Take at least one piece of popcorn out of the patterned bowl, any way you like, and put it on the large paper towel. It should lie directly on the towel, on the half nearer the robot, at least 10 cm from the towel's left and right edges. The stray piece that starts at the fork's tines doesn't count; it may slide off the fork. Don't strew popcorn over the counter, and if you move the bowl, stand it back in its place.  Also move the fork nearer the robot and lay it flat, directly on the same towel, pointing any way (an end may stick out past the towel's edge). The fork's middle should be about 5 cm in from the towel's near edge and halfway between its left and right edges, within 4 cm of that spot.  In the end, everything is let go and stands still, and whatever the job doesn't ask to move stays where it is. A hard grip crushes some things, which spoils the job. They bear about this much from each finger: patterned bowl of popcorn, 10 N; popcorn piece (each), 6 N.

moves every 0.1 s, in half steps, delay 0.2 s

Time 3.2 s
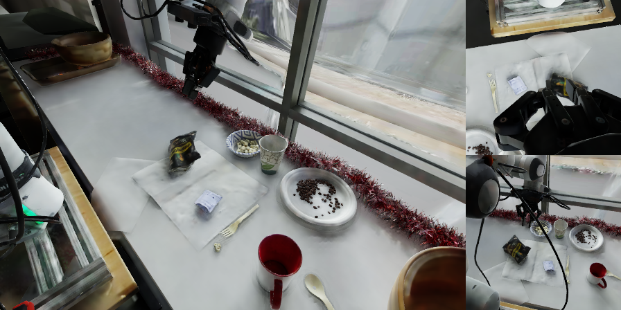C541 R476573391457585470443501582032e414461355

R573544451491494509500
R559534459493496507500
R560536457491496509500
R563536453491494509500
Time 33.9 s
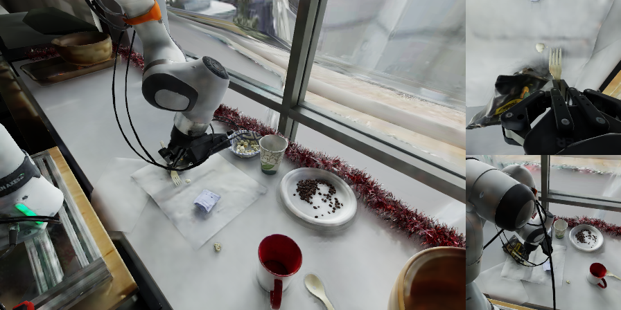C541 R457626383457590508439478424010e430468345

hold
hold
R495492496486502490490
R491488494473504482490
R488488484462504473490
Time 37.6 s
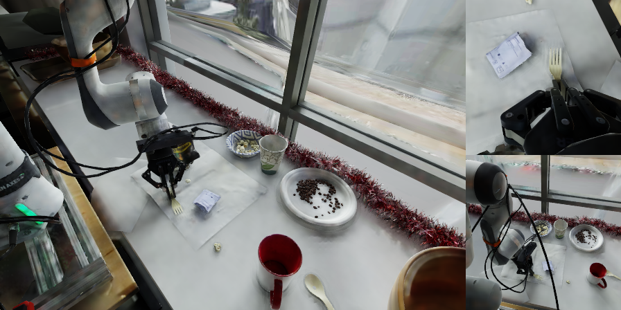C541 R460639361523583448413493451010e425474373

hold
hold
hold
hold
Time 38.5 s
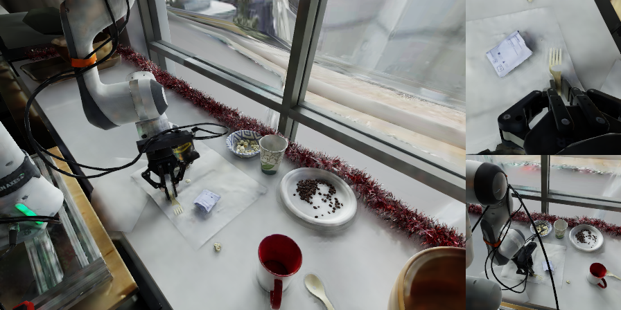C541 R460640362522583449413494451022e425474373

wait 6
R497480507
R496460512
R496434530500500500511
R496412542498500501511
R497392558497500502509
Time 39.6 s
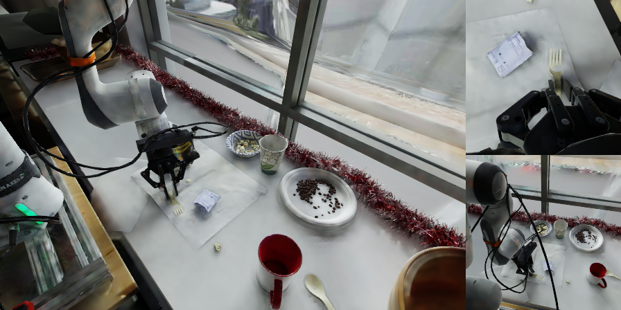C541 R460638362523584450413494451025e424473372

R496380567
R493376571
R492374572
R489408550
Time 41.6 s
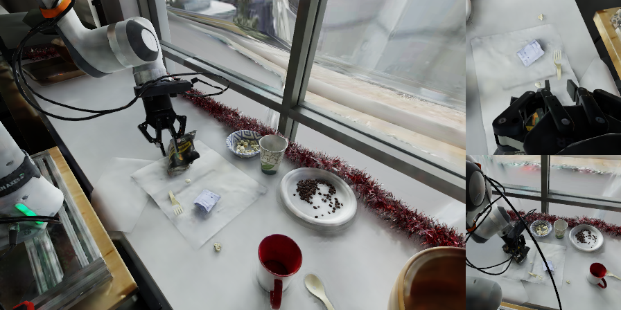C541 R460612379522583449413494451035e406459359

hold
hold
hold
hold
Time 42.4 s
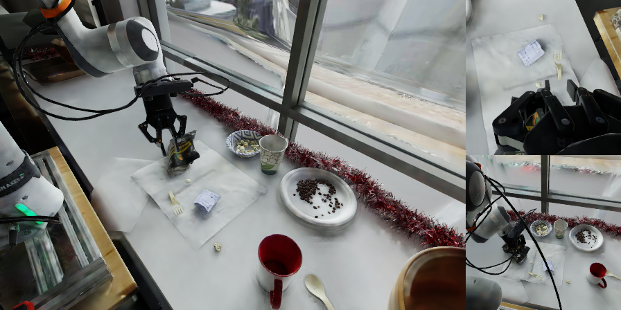C541 R460612379522583449413494451035e406459359

done
